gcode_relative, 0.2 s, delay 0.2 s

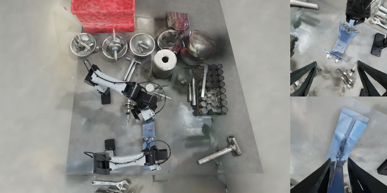R 278 -244 107, 5 -1 -100, -97 -24 -4, 40. L 282 -9 245, 18 -51 -84, -93 -37 3, 98. Camera 262 -113 1280, 3 20 -98, 99 -13 0

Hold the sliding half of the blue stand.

T1 G91 G1 X0.3 Y0.1 Z0.2 A0.0 B-0.2 C0.2 S39.9
T2 G91 G1 X0.9 Y-22.7 Z-4.0 A-0.5 B-0.6 C-5.5 S98.2
